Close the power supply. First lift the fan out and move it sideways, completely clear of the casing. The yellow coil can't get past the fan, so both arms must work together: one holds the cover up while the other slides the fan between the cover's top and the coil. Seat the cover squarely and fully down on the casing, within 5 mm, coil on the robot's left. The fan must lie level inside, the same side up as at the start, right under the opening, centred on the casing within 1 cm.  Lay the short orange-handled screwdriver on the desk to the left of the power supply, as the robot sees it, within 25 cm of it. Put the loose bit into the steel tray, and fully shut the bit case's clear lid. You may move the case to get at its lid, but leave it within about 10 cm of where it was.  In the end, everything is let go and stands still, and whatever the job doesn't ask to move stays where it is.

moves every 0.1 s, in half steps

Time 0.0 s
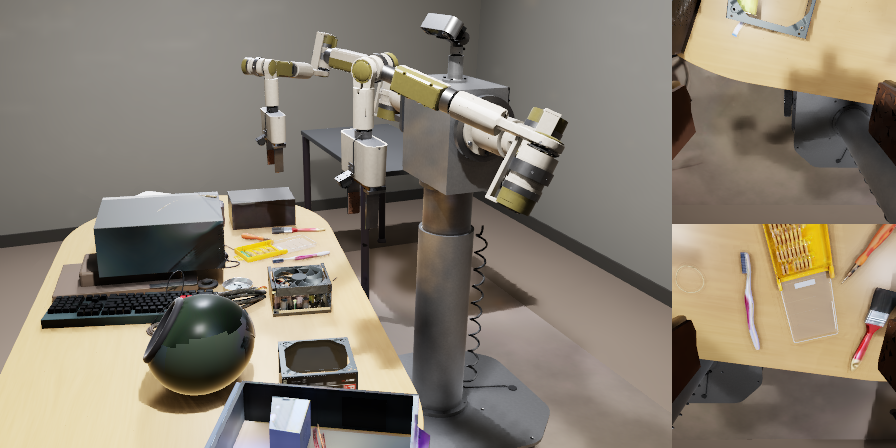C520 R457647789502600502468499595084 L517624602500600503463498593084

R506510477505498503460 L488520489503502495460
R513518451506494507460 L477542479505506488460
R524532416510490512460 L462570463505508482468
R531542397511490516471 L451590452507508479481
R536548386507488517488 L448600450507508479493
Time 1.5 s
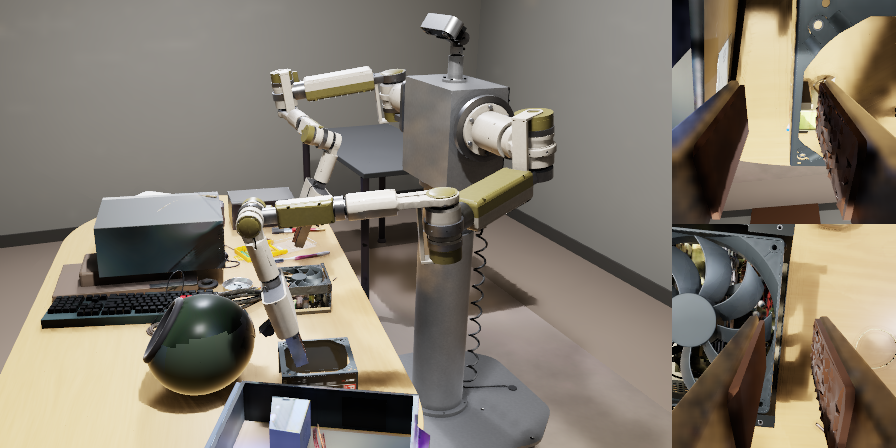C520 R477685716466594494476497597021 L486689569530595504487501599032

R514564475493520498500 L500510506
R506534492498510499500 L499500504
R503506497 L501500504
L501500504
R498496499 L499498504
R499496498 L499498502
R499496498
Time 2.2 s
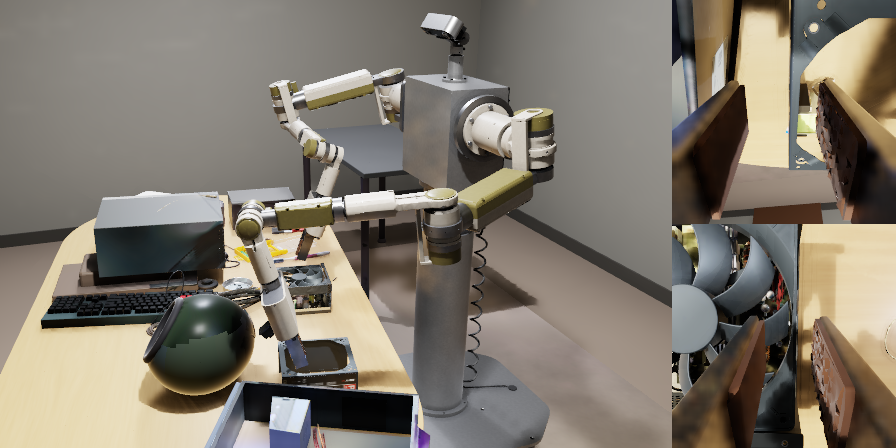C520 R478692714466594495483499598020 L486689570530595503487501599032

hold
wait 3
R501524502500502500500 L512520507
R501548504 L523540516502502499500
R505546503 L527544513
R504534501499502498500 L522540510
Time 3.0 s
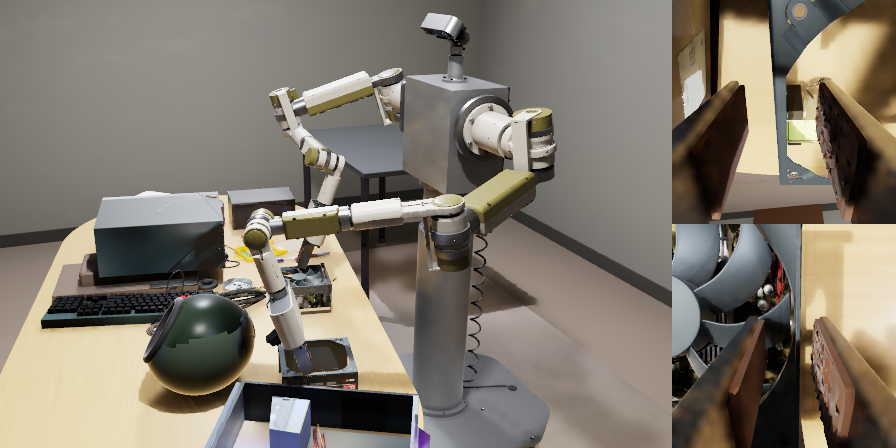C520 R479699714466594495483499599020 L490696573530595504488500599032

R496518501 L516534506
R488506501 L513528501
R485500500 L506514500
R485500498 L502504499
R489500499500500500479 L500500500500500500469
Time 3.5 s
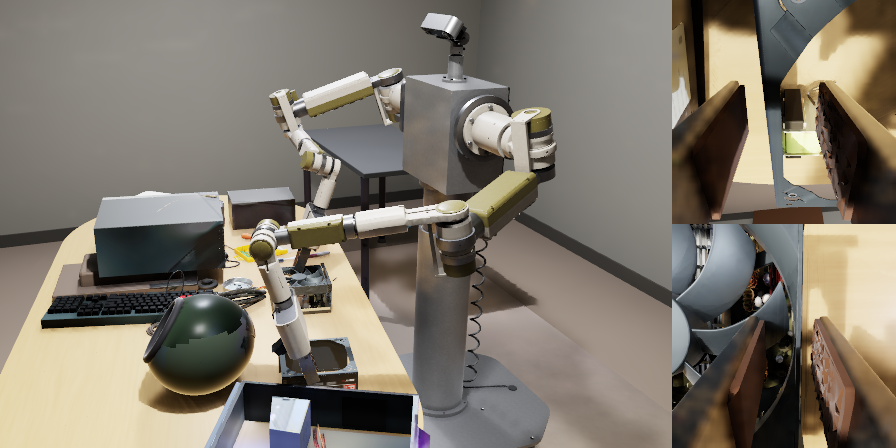C520 R476700714467594495484500599013 L492701573531595504488500599021

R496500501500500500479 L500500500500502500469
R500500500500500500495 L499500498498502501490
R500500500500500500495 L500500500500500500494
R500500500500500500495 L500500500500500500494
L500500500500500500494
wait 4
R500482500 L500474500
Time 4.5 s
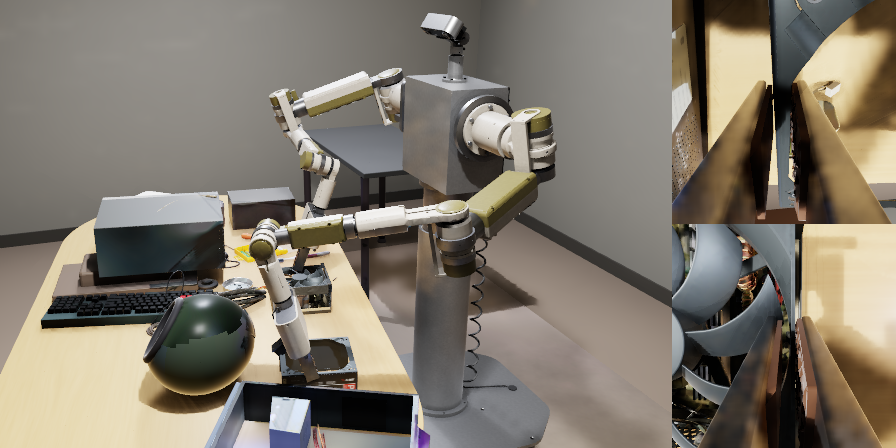C520 R476700714467594495484500599005 L492701573531595504488500599008

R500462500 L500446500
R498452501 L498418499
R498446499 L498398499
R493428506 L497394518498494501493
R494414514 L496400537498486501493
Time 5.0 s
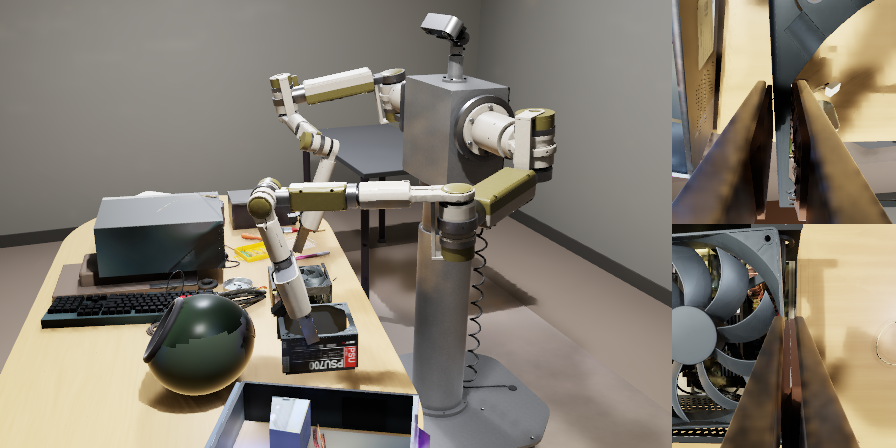C520 R476685715467594495484500599000 L492677576531595504484501599008

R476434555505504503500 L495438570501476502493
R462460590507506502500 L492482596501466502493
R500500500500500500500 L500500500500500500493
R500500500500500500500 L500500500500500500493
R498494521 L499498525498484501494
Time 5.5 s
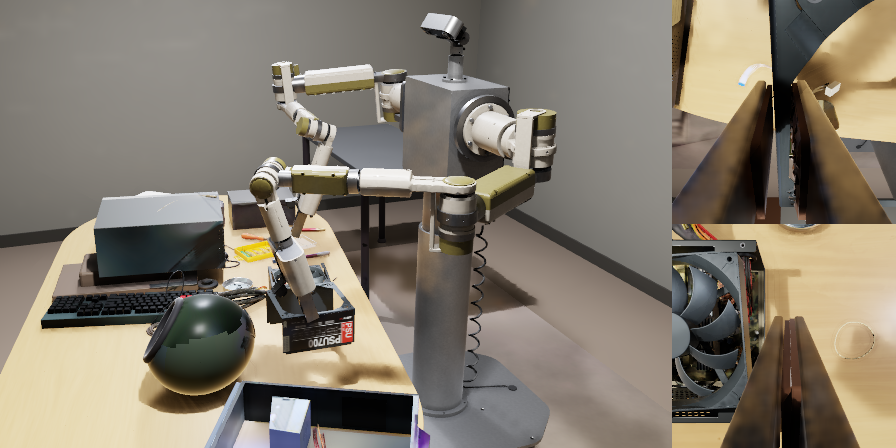C520 R473678724467594498485497599000 L491672587529595509469501595008

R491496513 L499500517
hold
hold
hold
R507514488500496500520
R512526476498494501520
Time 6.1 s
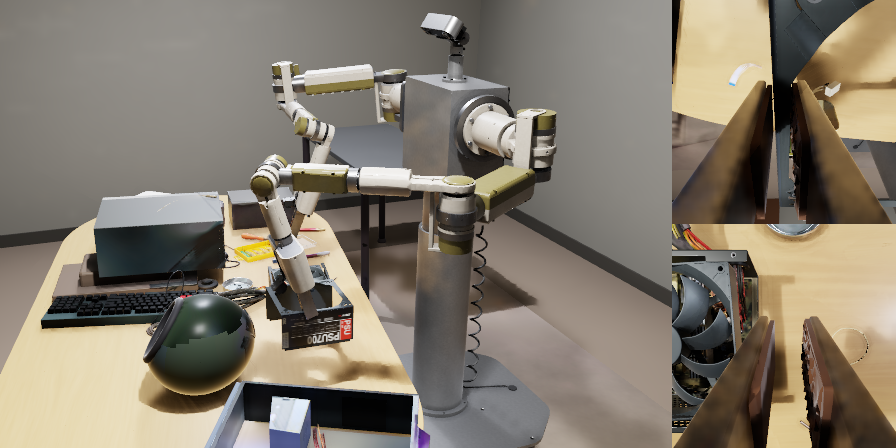C520 R472679724466594498485497599012 L491672588529595509469501595008

R524544460498492499508
R531558447498490499500
R528552454498490499500
R522536469498494499500
R513518486
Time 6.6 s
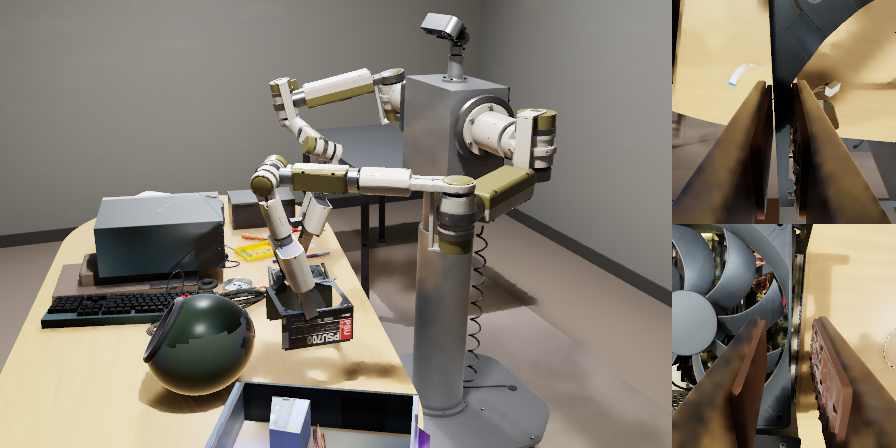C520 R478691713467594493478500597019 L491672588529595509469501595008

R505506496
hold
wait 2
R485522498
R470546498
R482546501
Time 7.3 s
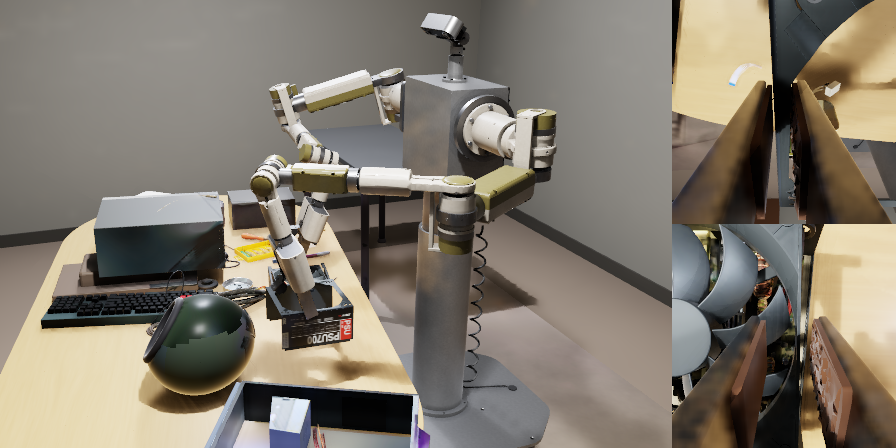C520 R475696712467594492477500597019 L491672588529595509469501595008

R494540502
R501520502
R505506503
R502500501500502500480
R501500502500502500480
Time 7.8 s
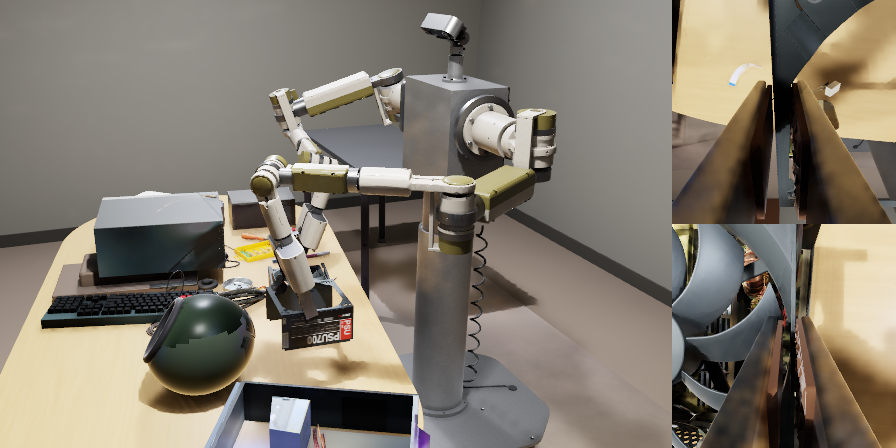C520 R475700712467594493478500598005 L491672588529595509469501595008

hold
hold
hold
hold
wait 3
R501500504500502500496
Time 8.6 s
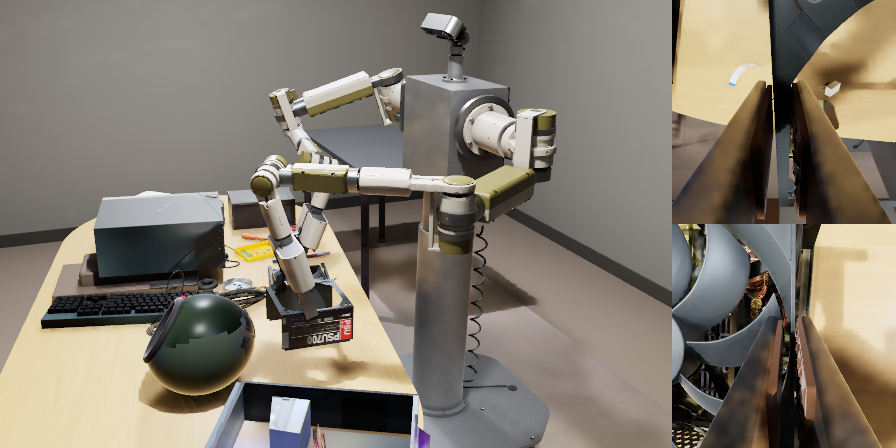C520 R475700713467594493478500598005 L491672588529595509469501595008

R504500505500506500496
R504500505500508500496 L500500529500490500493
R504500505500508500496 L498500557502480499493
R501482504 L496502578502474499493
R500464500 L496502593500468500493
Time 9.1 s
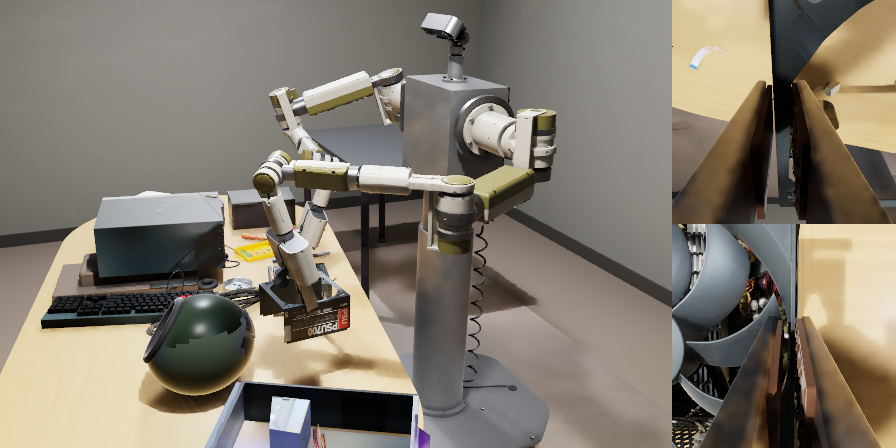C520 R476698714467594495484500599005 L490673601527595514452500588008

R498456499 L495502599500466500493
R498454499 L495502599500466500493
R497434503 L496502601500468500493
R496416507 L495502599500468500493
R480432547504502501496 L495502599500466500493
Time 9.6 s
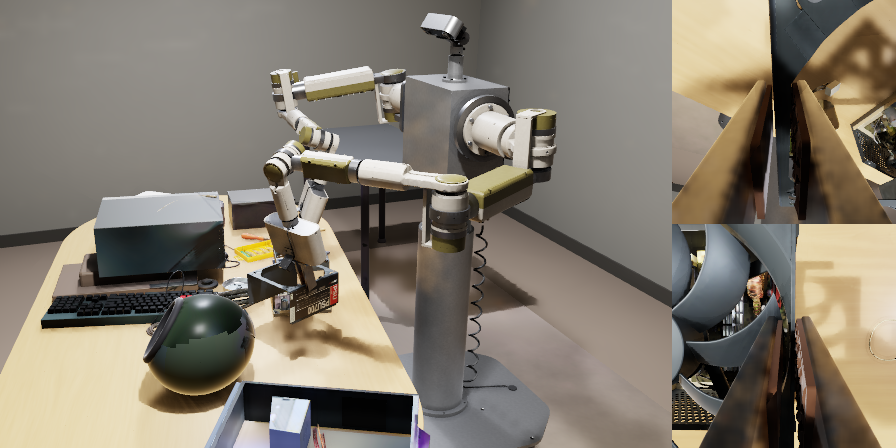C520 R475682717467594496484499599005 L488673628521595522426500567008

R466454585507506502496 L495502599500466500493
R460470605507506502496 L496502601500468500493
R459480612509506502496 L496502601500468500493
R459484612509508502496 L496504603500466500493
R460484607506506500496 L498504601502466499493
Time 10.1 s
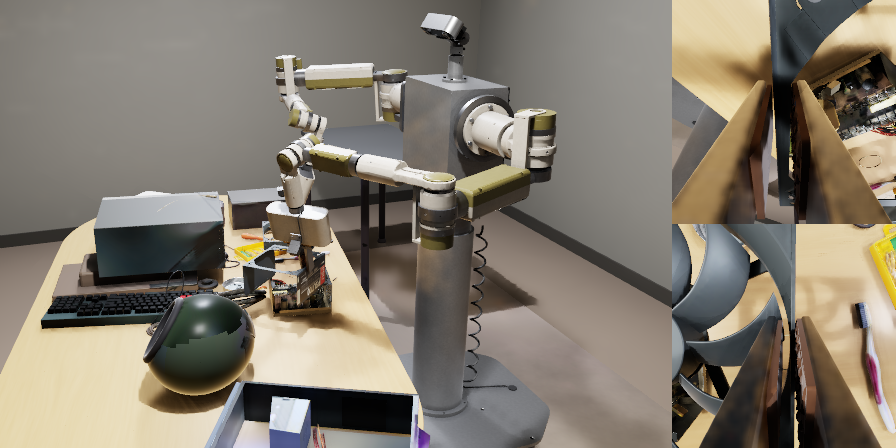C520 R466675744466594504489491599005 L486674655512595528408500538008

R469486586506504500496 L498502601502468499493
R476488567504506501496 L496502601500468500493
R489494532 L496504603500468500493
R495498510 L496504603500468500493
L498502592500468500493
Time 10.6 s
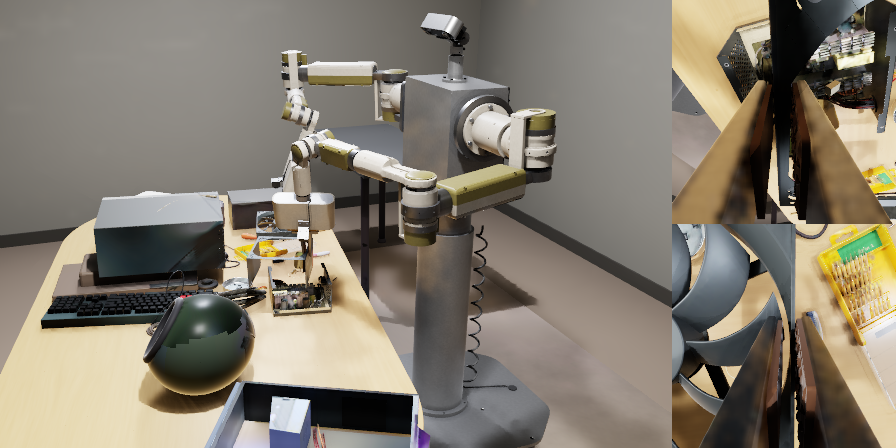C520 R461673756466594508492488599005 L485674682503595531400501506008

L498502586500472500493
L499502569500480500493
L499502548500486500493
L499500525500494500493
L500500506
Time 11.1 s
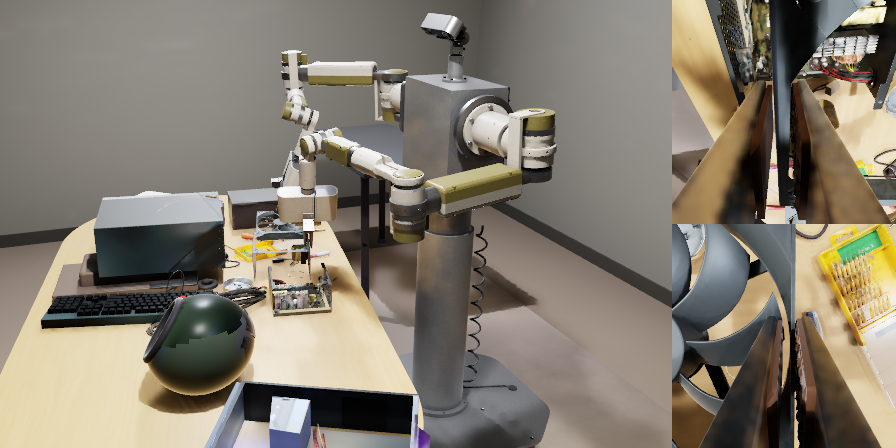C520 R461673756466594508492488599005 L485675695498595531400501492008

hold
hold
R502498493
R503494489
R504492486
R502492487500502500496
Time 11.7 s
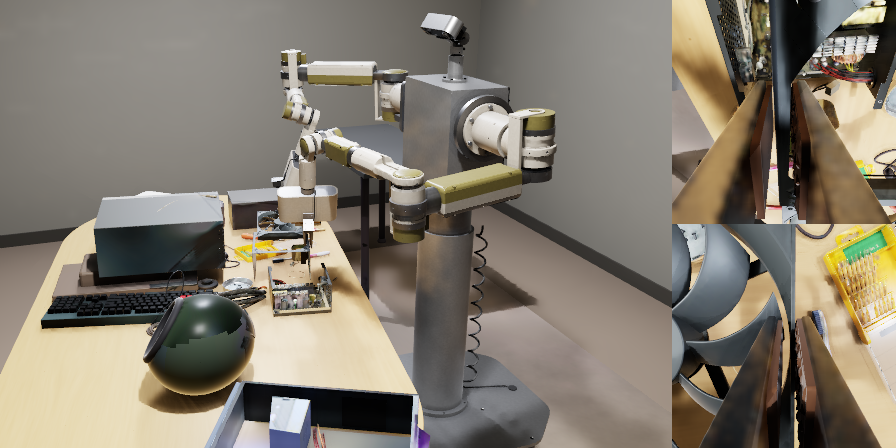C520 R462672753466594508492489599005 L485675695498595531400501492008

R503496474
R504500463
R505502459
R504502457
R505504453
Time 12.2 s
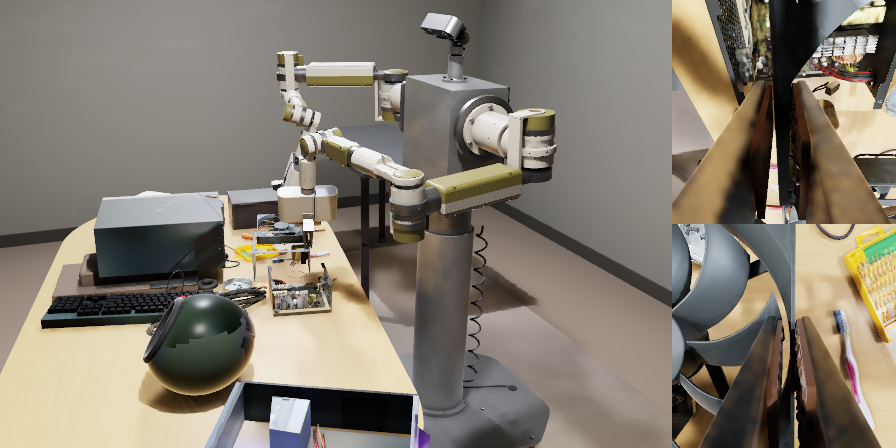C520 R463672744466594509493488599005 L485675695498595531400501492008

R505504446
R507504444
R506506442
R505506444
R507504446
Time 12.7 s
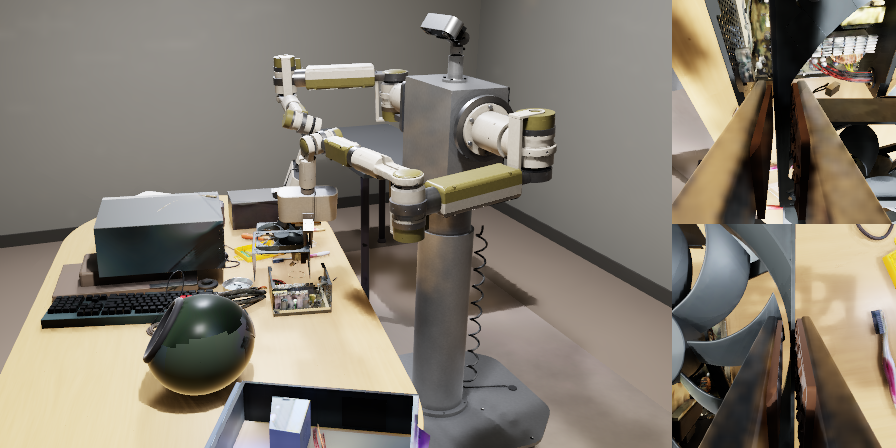C520 R464673731466594509493488599005 L485675695498595531400501492008

R506504448
R506504448
R504504470500500500514
R504502491500500500506
hold
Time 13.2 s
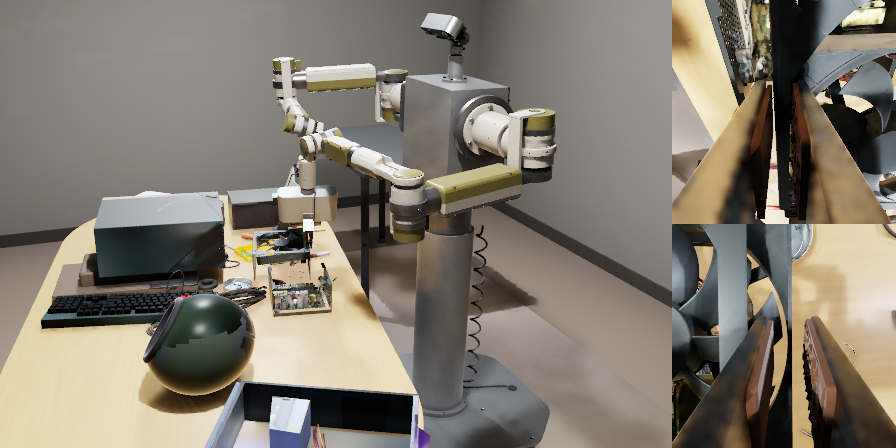C520 R465674721466594508492488599012 L485675695498595531400501492008

hold
hold
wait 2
R502478499490498495506
R504456501482498489506
R506464505470498482518
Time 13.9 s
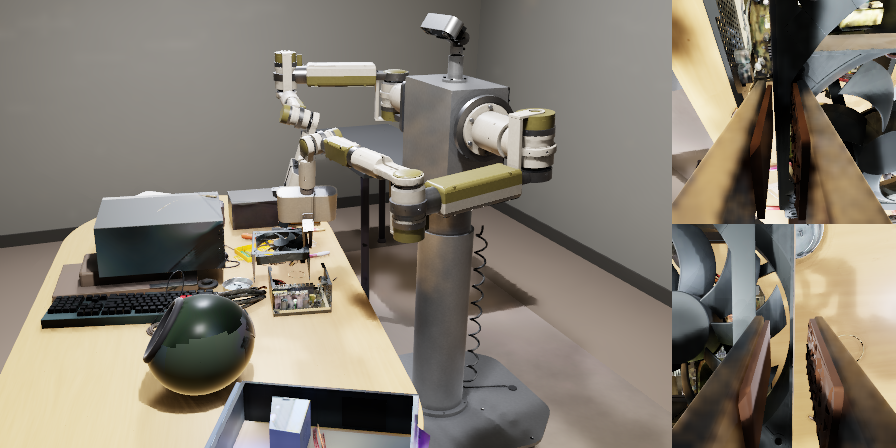C520 R466669720472596498491500600022 L484675695498595531400501491008

R509482504459496474516
R507488508456496471519
R507488510456496471515
R505498509458498470518
R509508504459498472515
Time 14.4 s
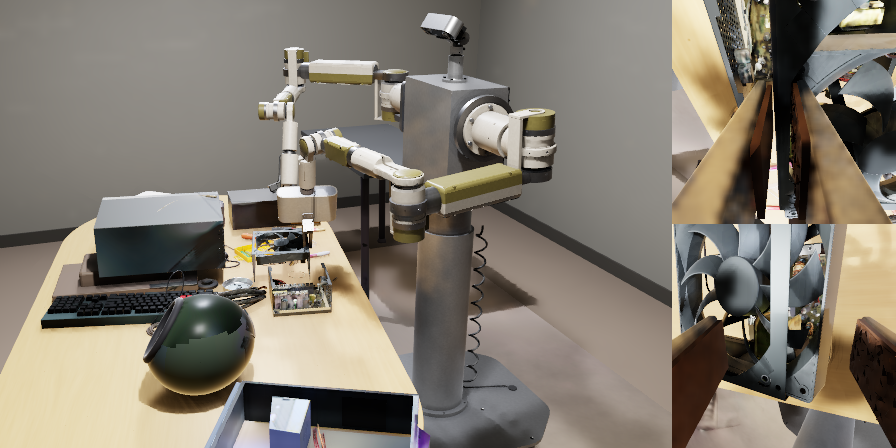C520 R470666720499590457490543590059 L484675695498595531400501491008

R505530503479502483500
R499550498496502495500
R506538477
R510524470
R510510464
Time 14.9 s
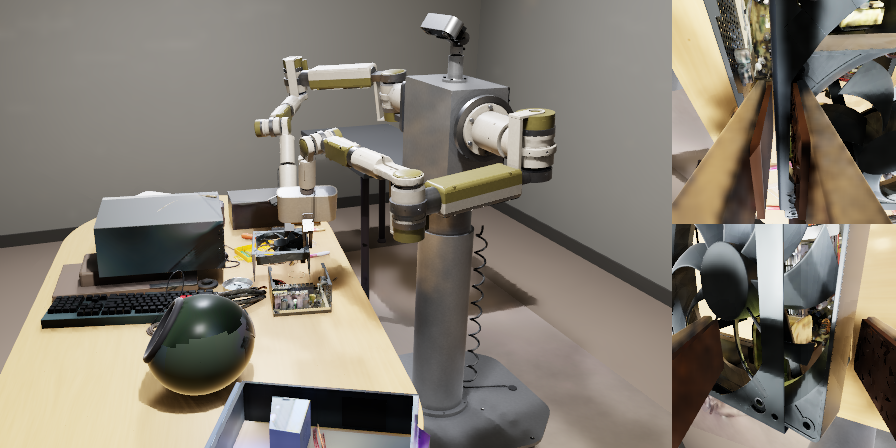C520 R471674716503588452493548587061 L484675695498595531400501491008

R512502461
R513500459
R513500457
R508500477
R505500494
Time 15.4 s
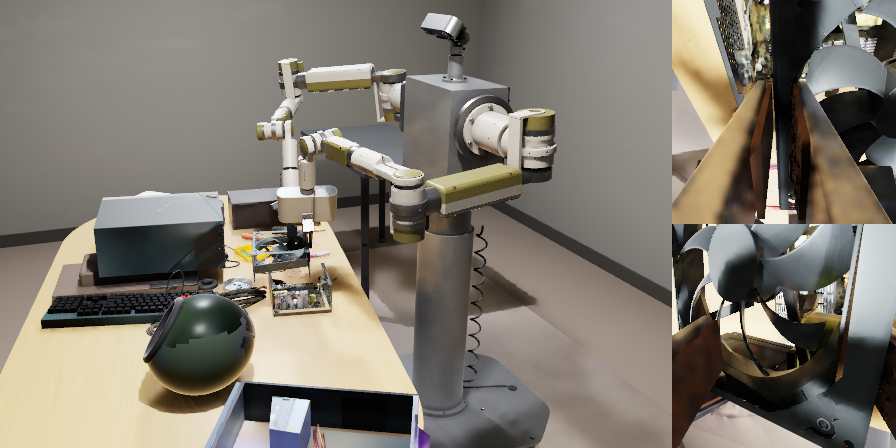C520 R473675708503588452493548588062 L484675695498595531400501491008

hold
hold
R498488513
R496476528
R492460536
R492450536
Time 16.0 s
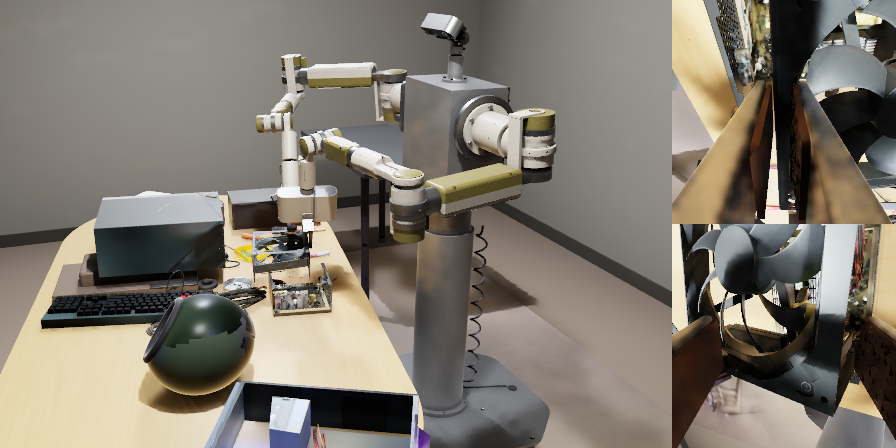C520 R473670712504588452493548587062 L484675695498595531400501491008

R492452529 L496500493501520502493
R492458523 L493500483501542504493
R506496521506490507466 L492502479502546501494
R520534519512478511466 L491502482502546501494
R542566523519462515486 L491500482501546502494
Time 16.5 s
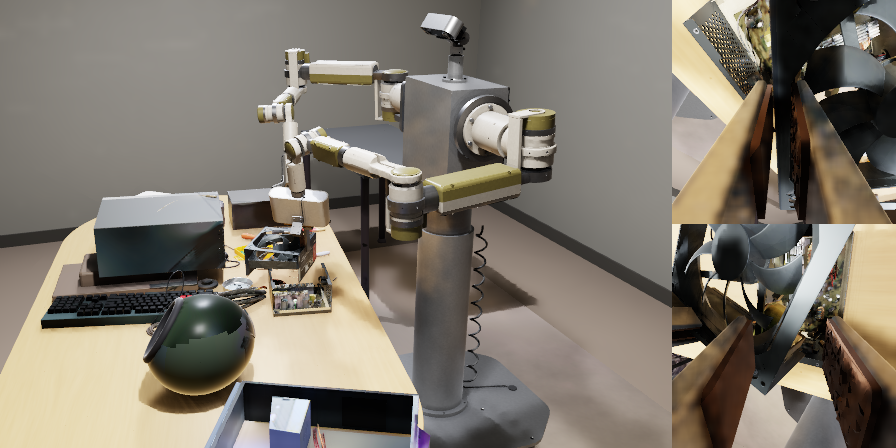C520 R475668720503591458480541589030 L483675690508595531405498531008

R555586532526450519500 L493500481501546502494
R559592533526446519500 L491502484503546503494
R561592530525446516500 L491502484503546503493
R564596534525446514500 L491500482502546501493
R563594532524448512500 L490502480502546501493
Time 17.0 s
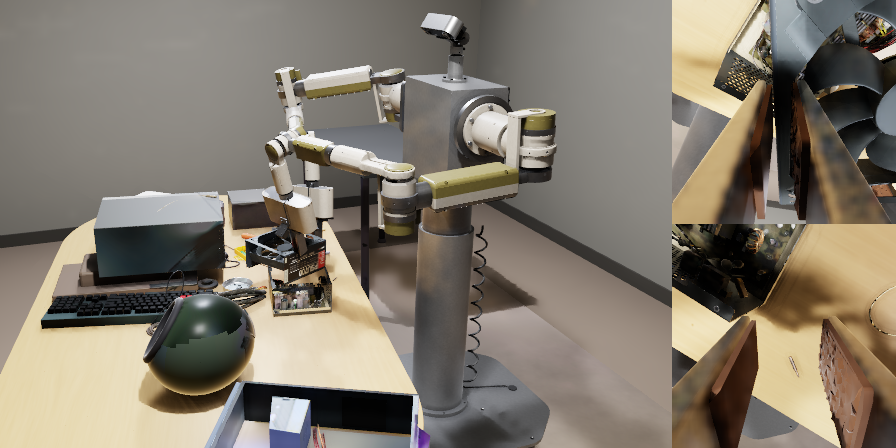C520 R490692730502599484433513573028 L480676685519595526429495570008

R566594533523450508500 L491502482502548501493
R564594534521452507500 L491500484501546502493
R553576526518462503500 L491500484501546502493
R540556517513474501500 L491502484502548501493
R521528508504488501500 L491502482502546501493
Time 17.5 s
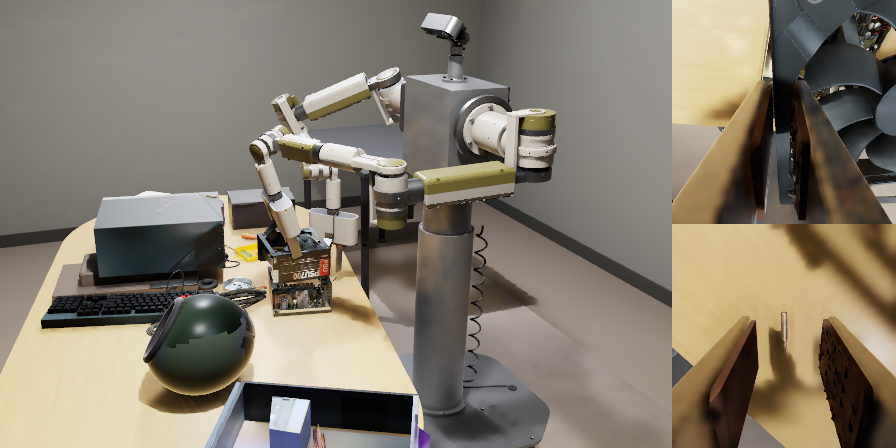C520 R502711737500600500411500546028 L478676679527595517468492594008

R509506502 L491502482503546503493
L495502491501526502493
L500500500
hold
hold
hold
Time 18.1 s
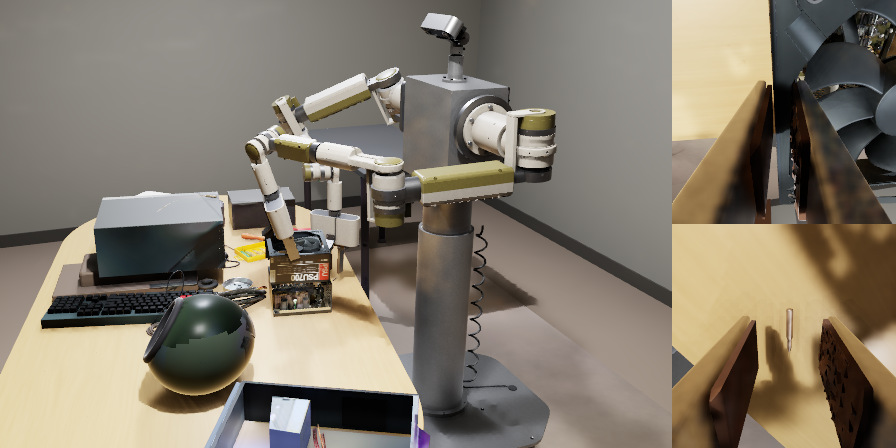C520 R503712737500600500411500546028 L477676678529595513483492598008

R504516505500506500492 L507510496
R506532513502512499492 L512520490502500499493
R505530509501506498491 L507522496
R503522503499500498493 L500522500
R501516502 L498514509
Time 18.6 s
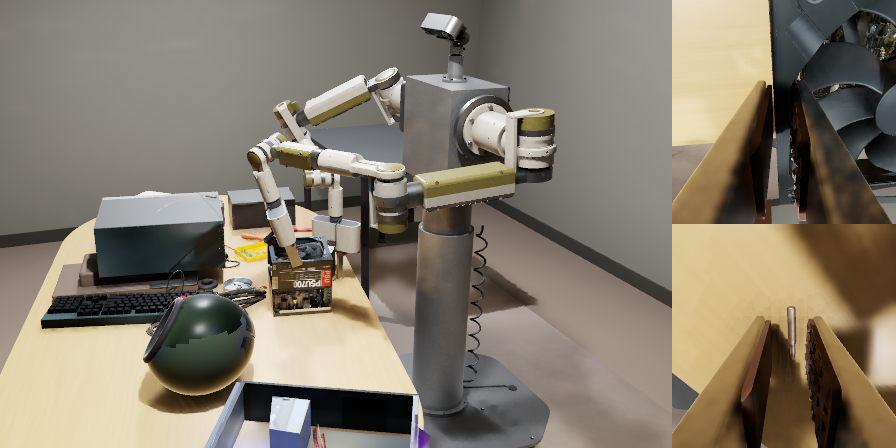C520 R504718738500600501413500550015 L478681677529595513483491598008

R501512502 L499506517
R500510500 L498508515496500499493
R500508500 L499514511491500498493
R500504500 L498522509489500499493
R502504499 L501530510489500499493
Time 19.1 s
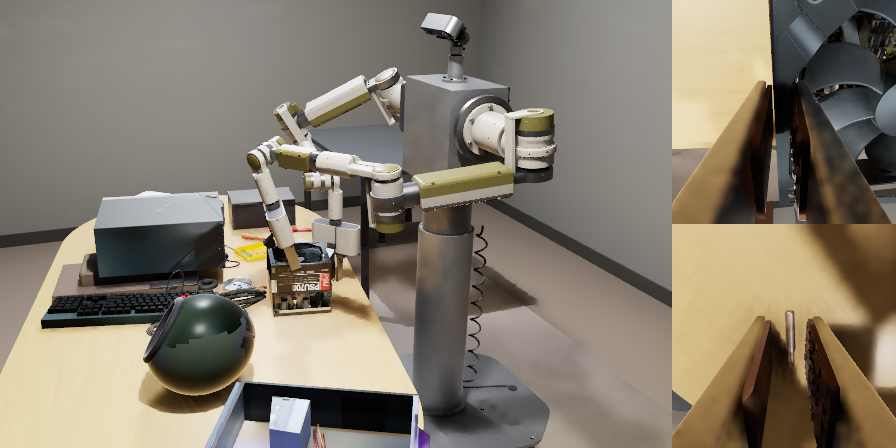C520 R504719738500600501413500550014 L478685680529595508483498598008

L502540508493500498493
L501548504
L502548499
L502548499
L502536499
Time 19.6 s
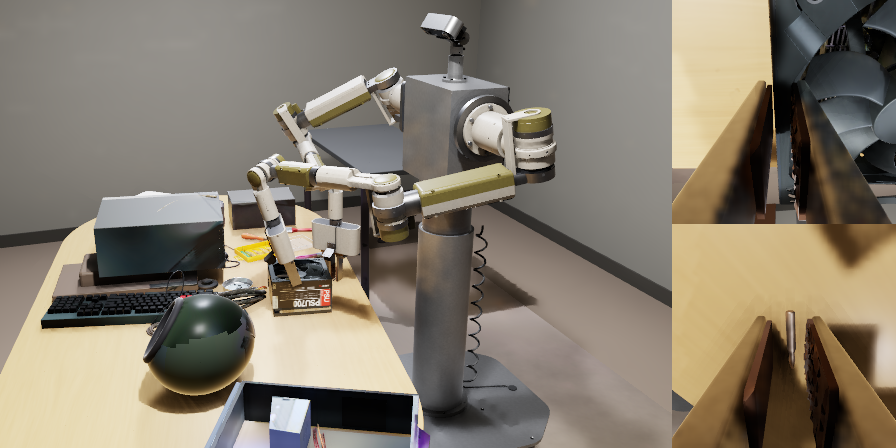C520 R504719738500600501413500550014 L478697680530595505483500599008

L502526499
R500502500500500500486 L502514499
R500502500500500500486
R498502501
hold
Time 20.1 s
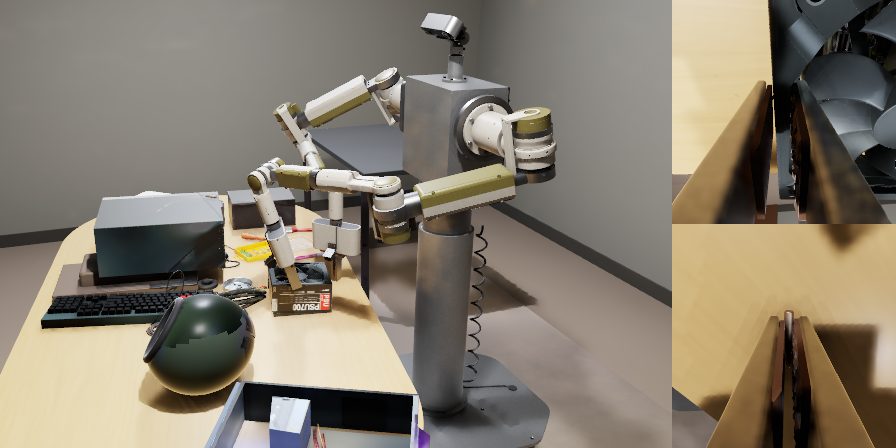C520 R504719738501600500413500550003 L478698680530595505484500599008

hold
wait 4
R500486500 L501502502500500500514
R500474500 L501502502500500500511
R498472501
R500500500 L500500500
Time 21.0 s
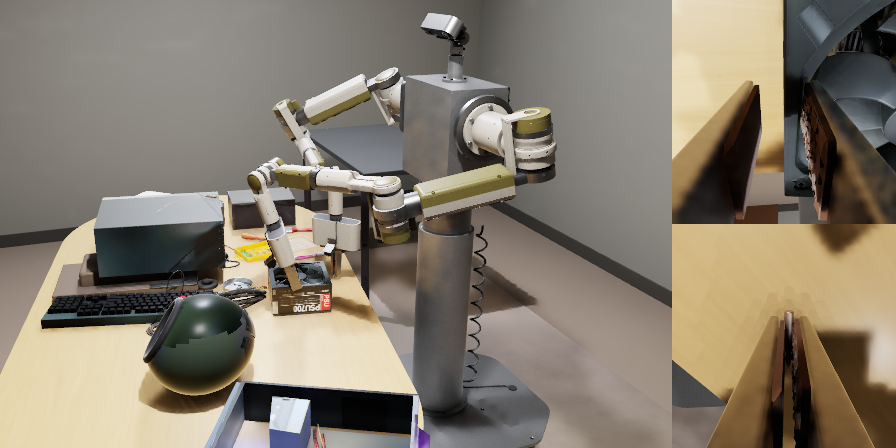C520 R504716738500600500413500550003 L478698679531595505484500599019

R500500500
R502492501
hold
hold
hold
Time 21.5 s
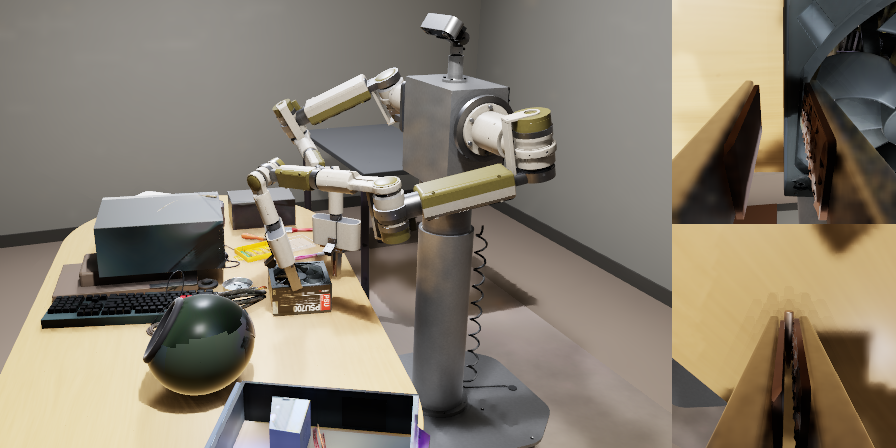C520 R504716738501600500413500550003 L478698679531595505484500599019

R492482500502484501498 L500486500
R484462503502468501498 L500474500
R453444497504448505498 L498470501
R429436491507432508498 L498470501
R404454478505436509498 L504456491499506502521
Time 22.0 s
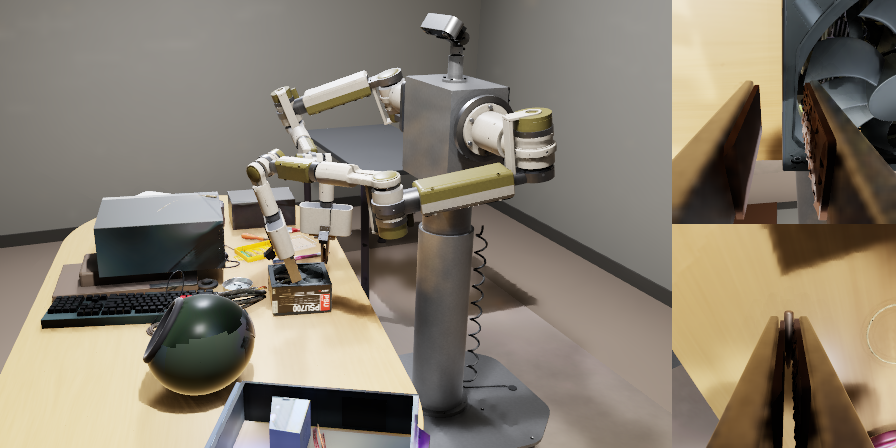C520 R495705738497600504401496513003 L478692679531595506484499599019

R394476470504440505498 L507444481500510506521
R392490471506442505498 L519430451500512506506
R388494466504444505498 L532418424498514507500
R392494467504444505498 L544440406497508505500
R389494468506442507498 L554460393498504501500
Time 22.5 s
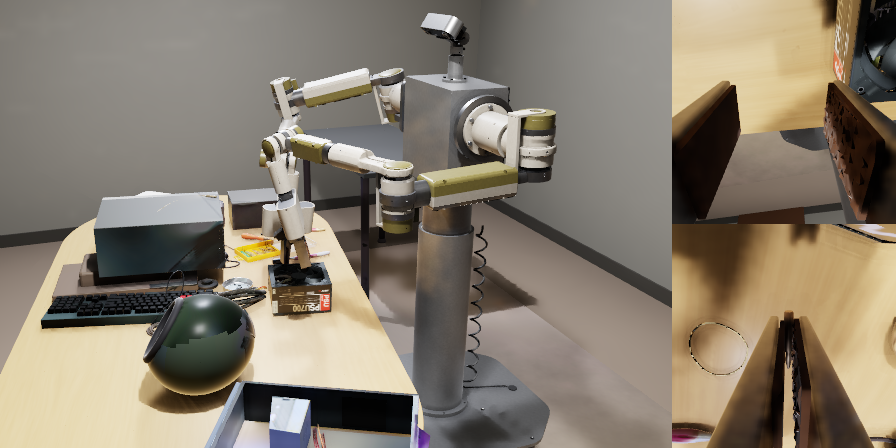C520 R463702730489599504413493451003 L487674662526596501495500600040

R390496465507442508498 L557476386500500500500
R391498467507442508498 L559482387501496502500
R396516470511438509498 L560484385499494504500
R399534473513440511498 L558484385500492506500
R439550478512452505498 L559484387498488509500
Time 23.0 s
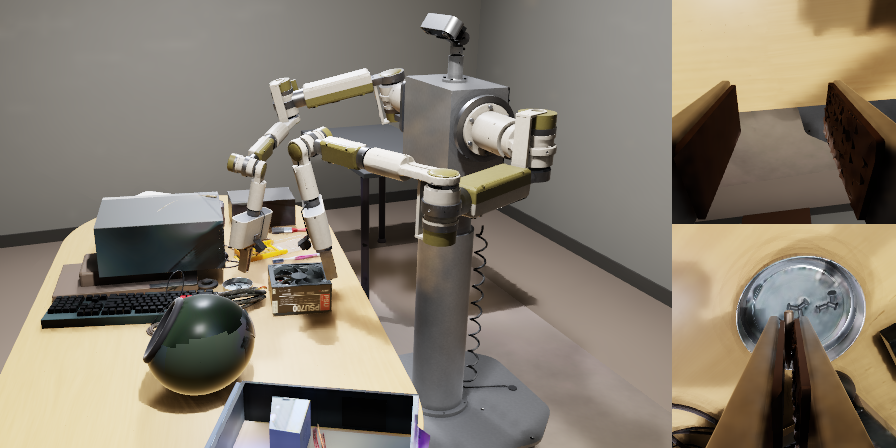C520 R435706722479598504455494411003 L503669633523597502491500600040

R475558486511464501498 L561484387499486511500
R496536493506480500498 L549486409498488509500
R501510498 L534490432498490507500
L517496466499494504500
L505498490
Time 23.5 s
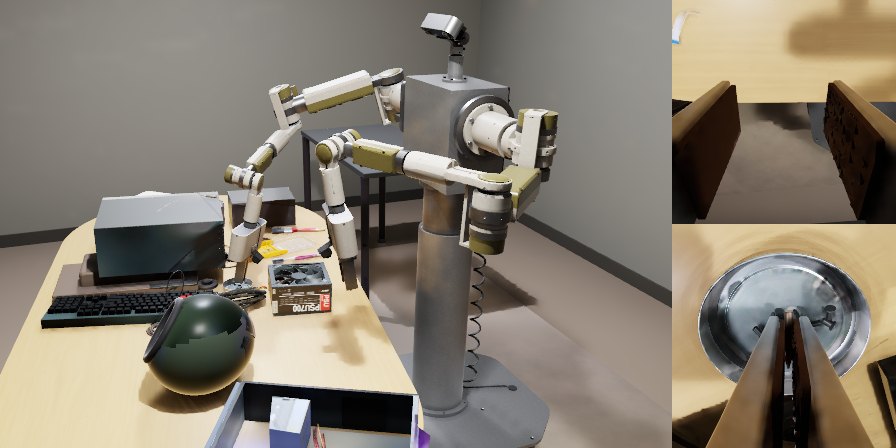C520 R433713720478597505466497406003 L512667615517599502483501599040

hold
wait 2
R498514501
R497530503
R501522502499500498514
R502506501499500498511
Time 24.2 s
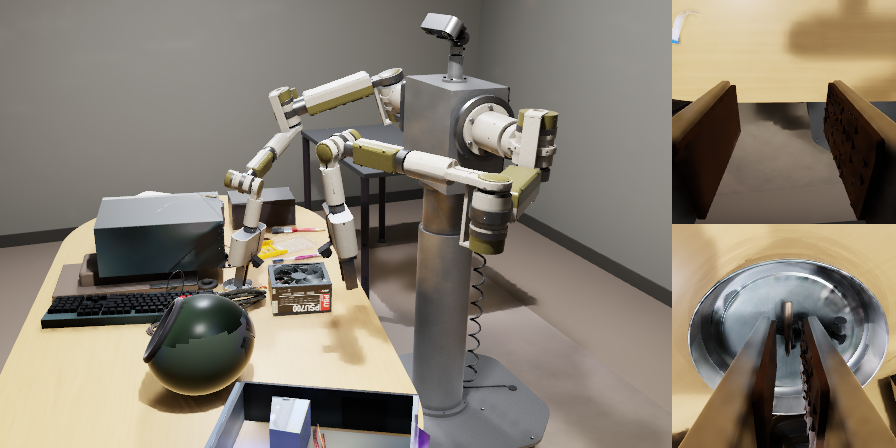C520 R433716721479598505466497406012 L512667615517599502483501599040

hold
hold
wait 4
R502484499
R502466499
R501464498
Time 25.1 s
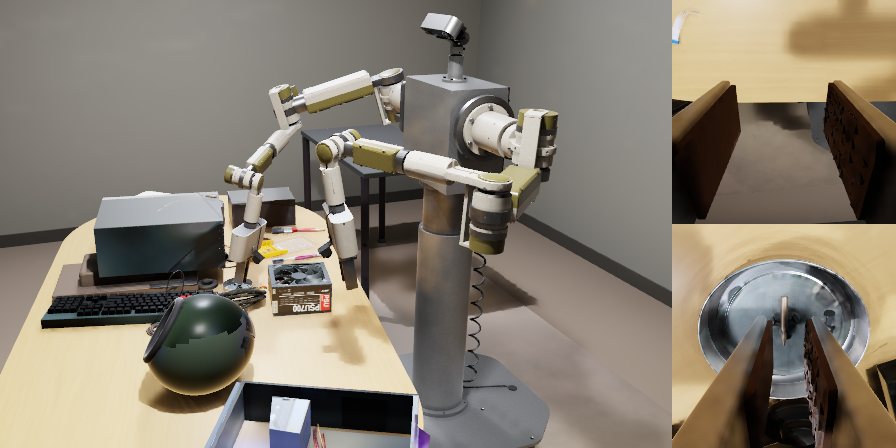C520 R434712720479598505466497406014 L512667615517599502483501599040

R502466499
R514468504485502500512
R522468510472502498512
R539468549456514492500
R560466578442526486500
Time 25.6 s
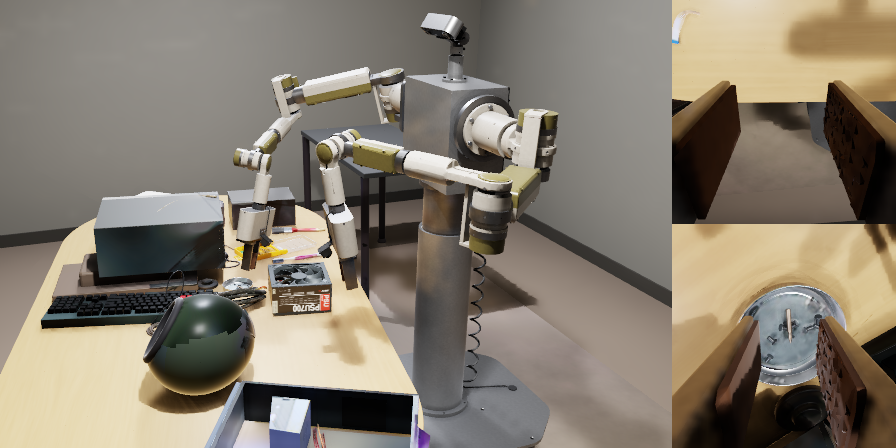C520 R442702724482596479459473413025 L512667615517599502483501599040

R547482605443538483500
R528498619447548482500
R528500613451552483500
R521504615456556484500
R519504615458556483500
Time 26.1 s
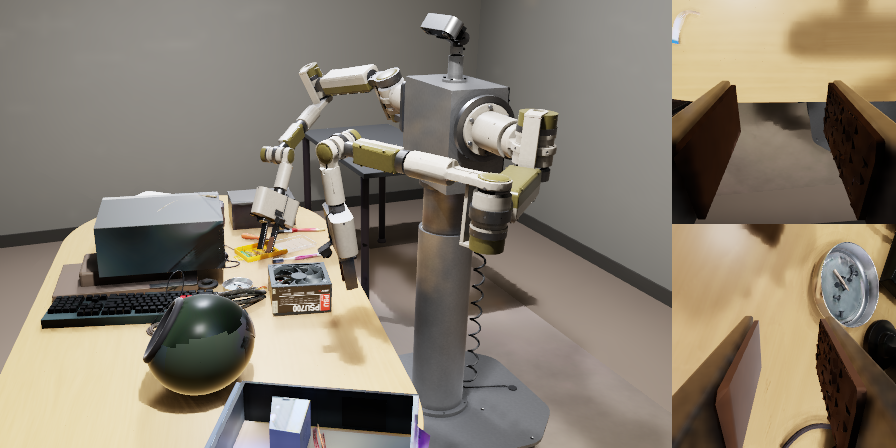C520 R450700747478580444427449455025 L512667615517599502483501599040

R519504617458556483500
R519508617458558485500
R524510620458558483500
R526510628460556484500
R528508632460556484500
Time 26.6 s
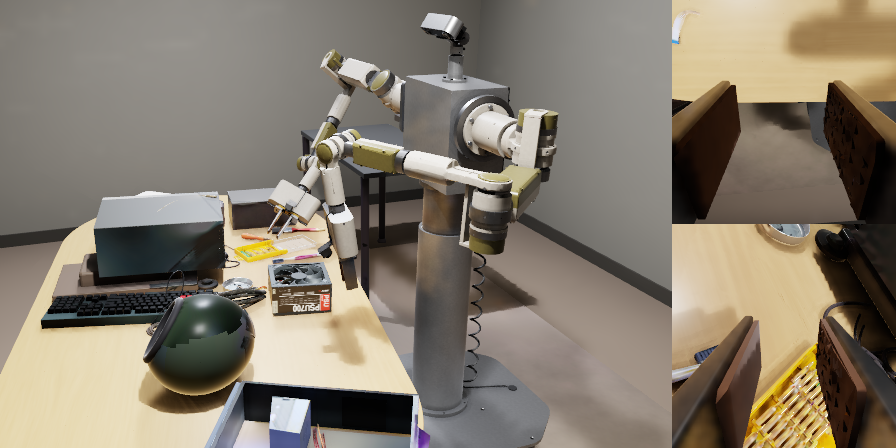C520 R454698780449554433415457530025 L512667615517599502483501599040

R527506630460554484500
R531510628458552485500
R524524620456552486500
R521536615454552486500
R522548577465538487500
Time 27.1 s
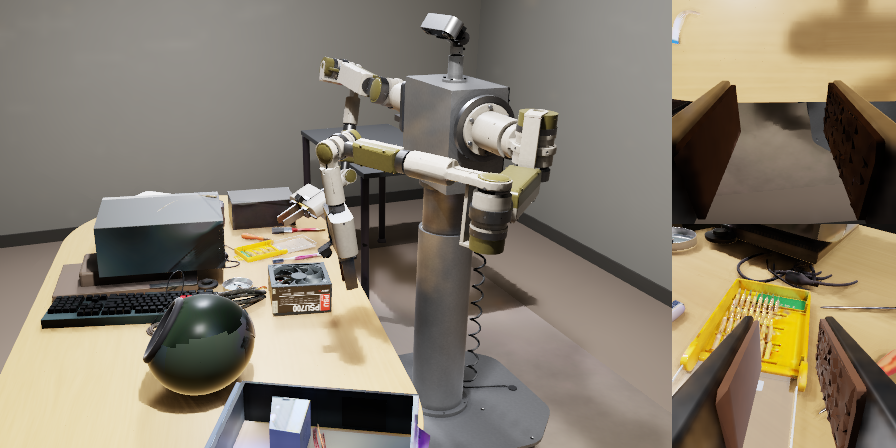C520 R459701811424535445439490579025 L512667615517599502483501599040

R529562544473528487500
R518538520486514494500
R509512502
hold
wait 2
R489520497500498500493
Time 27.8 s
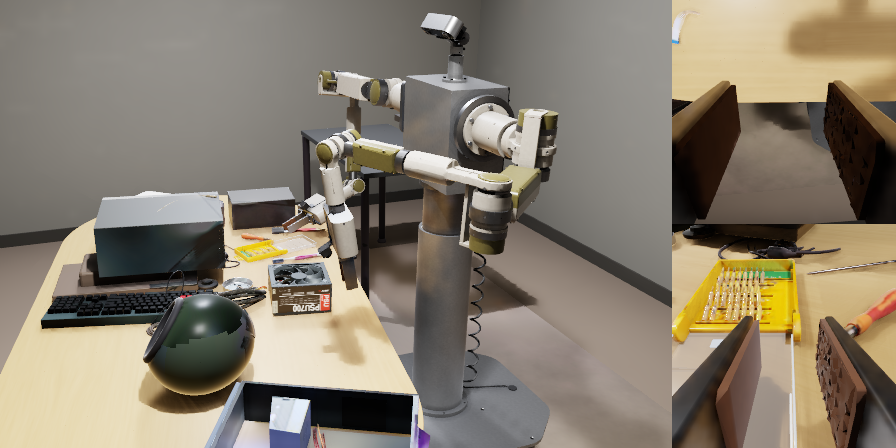C520 R462707814420533449446500584025 L512667615517599502483501599040

R477542492500498500493
R483538490500498500493
R492528494500500500495
R498514499500500500483
R499504498499500498484
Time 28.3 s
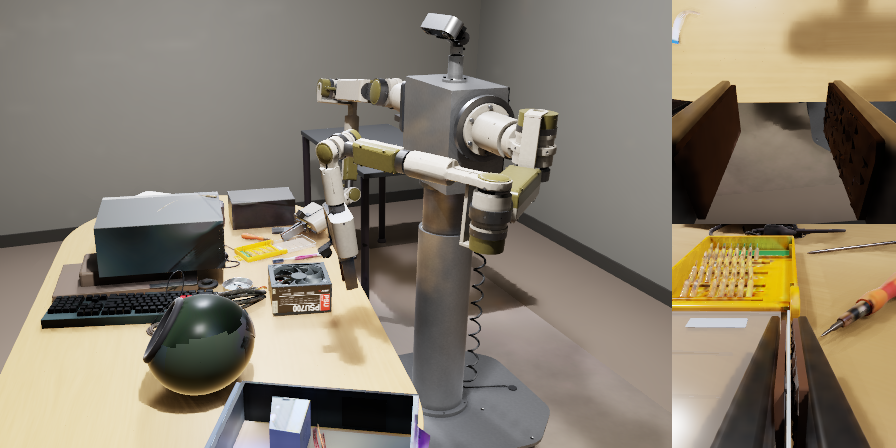C520 R458715813421533449445500584002 L512667615517599502483501599040

hold
hold
hold
R496496501506496492499
R490492503510492485499
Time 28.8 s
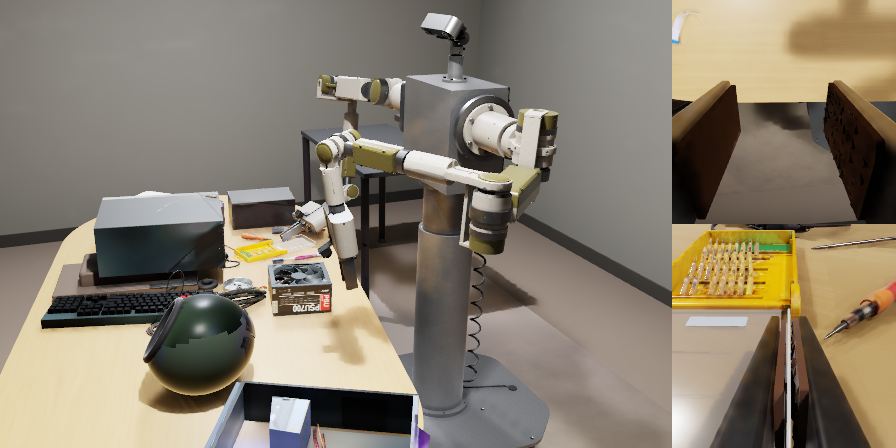C520 R458715813424539448443500582002 L512667615517599502483501599040

R484482509518490476499
R482476509523488471499
R480474510525490470499
R477470507524492474499
R477470500521494477499
